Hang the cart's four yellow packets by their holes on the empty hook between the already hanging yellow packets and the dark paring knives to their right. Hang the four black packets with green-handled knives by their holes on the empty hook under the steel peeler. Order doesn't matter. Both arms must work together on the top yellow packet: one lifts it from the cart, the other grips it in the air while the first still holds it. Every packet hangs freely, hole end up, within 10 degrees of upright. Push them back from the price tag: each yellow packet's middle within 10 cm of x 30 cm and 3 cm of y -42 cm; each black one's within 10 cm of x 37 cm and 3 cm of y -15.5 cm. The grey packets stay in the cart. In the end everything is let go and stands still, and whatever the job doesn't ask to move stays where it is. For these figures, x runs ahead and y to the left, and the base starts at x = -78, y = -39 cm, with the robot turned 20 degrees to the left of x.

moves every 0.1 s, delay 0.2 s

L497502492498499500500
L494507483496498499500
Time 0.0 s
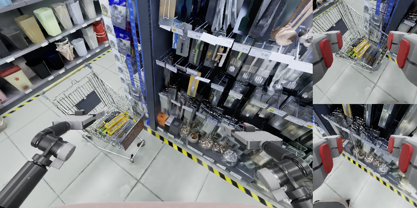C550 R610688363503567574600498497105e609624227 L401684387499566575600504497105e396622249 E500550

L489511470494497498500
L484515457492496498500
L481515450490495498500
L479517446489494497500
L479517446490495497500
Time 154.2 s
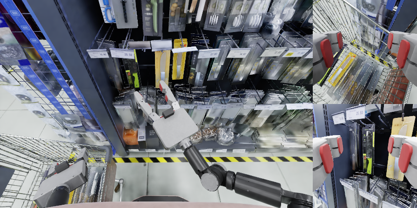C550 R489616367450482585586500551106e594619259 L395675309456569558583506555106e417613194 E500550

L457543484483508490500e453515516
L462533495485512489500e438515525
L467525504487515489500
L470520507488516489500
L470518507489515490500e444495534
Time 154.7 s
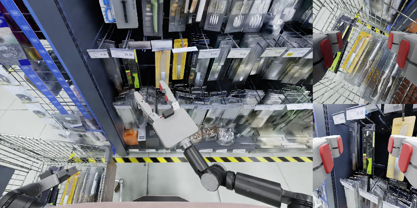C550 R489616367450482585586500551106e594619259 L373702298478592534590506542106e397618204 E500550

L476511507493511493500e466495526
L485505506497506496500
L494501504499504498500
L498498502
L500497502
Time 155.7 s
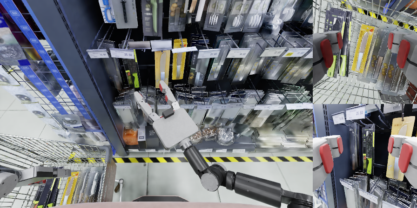C550 R490616367451482585587500550106e594619258 L364709301495597523597500524106e375616218 E500550

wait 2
R504500500499500503500 L500502498500500500460
R509500500498501505500 L500503496499501500460
R516500500495503510500 L500508492498502499474
R521501499493504515500e497507478 L500511490497503499477
R524501499492504517500e496508475 L500516484495504498510
R527501499491505518500 L500519482495505497500
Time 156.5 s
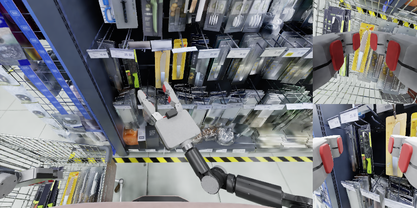C550 R497616367457480588587517546106e593620254 L364712299496598521598499521041e374616217 E500550

R526502499491505518500 L500521479494505497500
R525501499491504519500 L500522478494506498500e496498502
R526500499491505519500 L499522478494506498505e497498502
R525500499491505518500 L500522478494505497505
R525500499491505519500 L500523481495505497500
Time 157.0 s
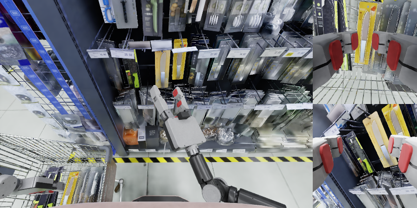C550 R511617367472483595578554532106e592623243 L364724287503599510599496510041e370614218 E500550

R526500499491505519500 L500524482495505498500
R525500499491504518500 L500523486496503499500
R526500499491505519500e493500475 L500522492498502499500
R526500499491505519500e491499474 L501519496499501499506
R528501499491505519500 L501517497
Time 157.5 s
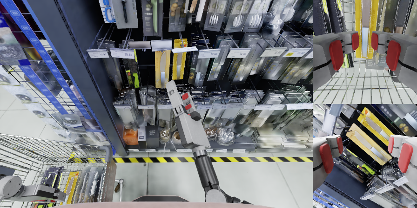C550 R524616366484491598558580516106e590624234 L364735280507600503600493503037e368614221 E500550

R526500499492505517500 L501514499
R523500500492504516500 L501511500
R517499500495503512500 L501507500
R512499499497502508500 L501505500
R506500500498501503500 L501502500500501500505
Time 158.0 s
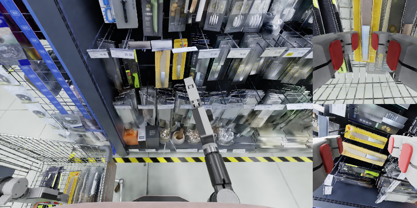C550 R537616366494503600529596499106e586624223 L364743279507600502600493503036e369615223 E500550

hold
hold
hold
hold
hold
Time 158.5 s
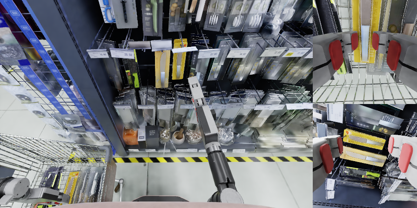C550 R539617366495505600524597496106e586623222 L364744278507600502600492502036e370615224 E500550

hold
hold
hold
hold
L500501500
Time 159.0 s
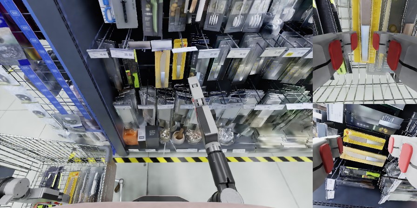C550 R539617366495505600524597496106e586623222 L364744278507600502600492502040e370615224 E500550

L500502500
L500502501
L500503500
L501503500
L501502500
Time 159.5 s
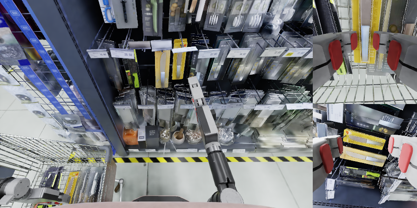C550 R539617366495505600524597496106e586623222 L364745279507600502600493502041e370615224 E500550

L500502500
L500503500
L501502500
L501502500
L500502500
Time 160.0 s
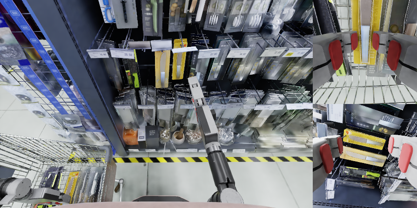C550 R539617366495505600525597496106e586623222 L365746279507600502600493502042e370615225 E500550

L500502500
L500503500
L500503500
L501502500
hold
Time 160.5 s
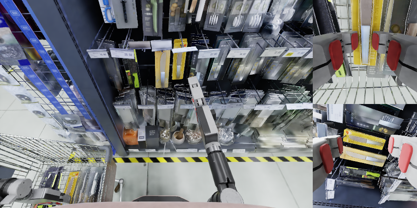C550 R539617366495505600524597496106e586623222 L364747279507600502600493502042e370615225 E500550

L500502500499500500492
L500502500500500500493
L500501501
L500502500
hold
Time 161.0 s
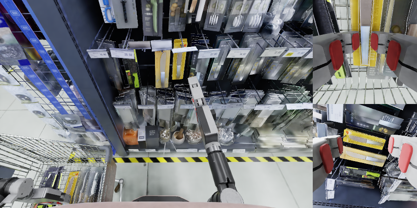C550 R539617366495505600524597496106e586623222 L365748279507600502600493502029e370616226 E500550

hold
hold
hold
hold
hold
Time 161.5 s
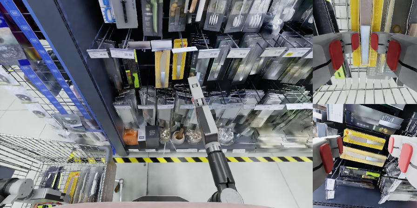C550 R539617366495505600524597496106e586623222 L365748279507600502600493502031e370616226 E500550

hold
hold
hold
L500501500500500500496
hold
L500501500
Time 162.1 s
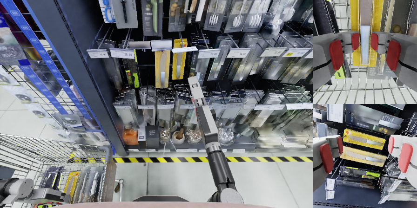C550 R539617366495505600524597496106e586623222 L365749279507600502600493502028e371616226 E500550

hold
L501500500500500500493
L500501500500500500494
hold
hold
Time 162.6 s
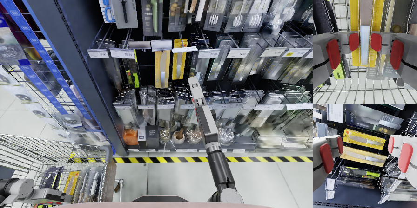C550 R539617366495505600524597496106e586623222 L365749279507600502600493502016e371616226 E500550

L501499500
L502500500
hold
hold
hold
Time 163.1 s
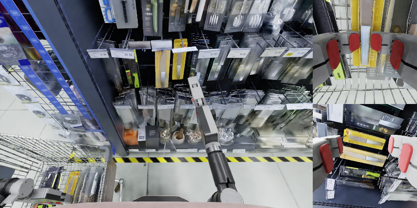C550 R539617366495505600524597496106e586623222 L365749279507600502600493502018e371616226 E500550

hold
hold
L500501500
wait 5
L500498500
L500497500
L500494498
L499491495
L499484493
L499478494
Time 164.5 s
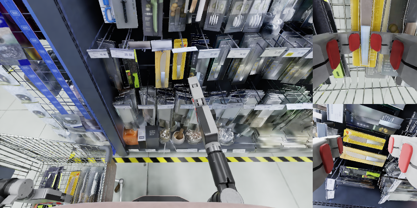C550 R539617366495505600524597496106e586623222 L366747278508600502600492501017e370615225 E500550

L498476494
L498475494
L499486497
L500497499
hold
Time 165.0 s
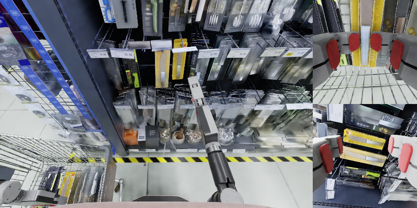C550 R539617366495505600524597496106e586623222 L365736275508600502600492501017e369613218 E500550

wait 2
L499500500
L498501501499500501500
hold
L499501501499500501500
L498502500499500502500
L499502501
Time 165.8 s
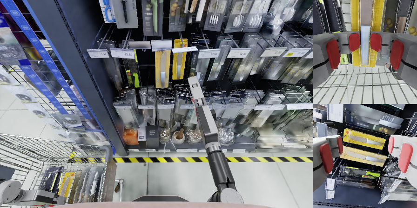C550 R538616367494505600525597497106e586623223 L364736273506600501600494503018e370613217 E500550

L499502500499500501500
L498501500498500502500
L499501500
L499502501
L499502500499500501500
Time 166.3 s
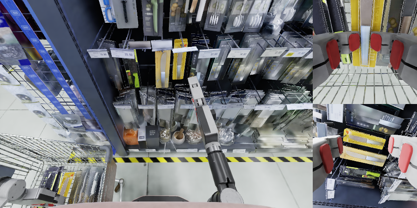C550 R538616367494505600525597497106e586623223 L363736273503600499600497503017e370614219 E500550

L499502500
L500502501
L499502500
L499502500500500501500
L499502500
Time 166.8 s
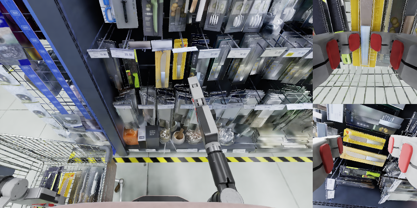C550 R538616367494505600525597497106e586623223 L363738273502600498600498503017e370614220 E500550

L501502500
L500502500
L500502500
L500502500
L500502500
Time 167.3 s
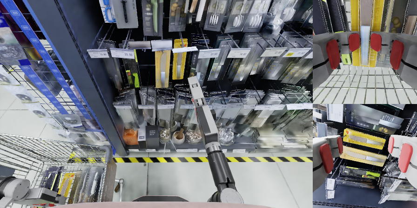C550 R538616367494505600525597497106e586623223 L362739273501600498600499503017e371615220 E500550

L500502500
L500503500
L500503501
L500502500
L500502500
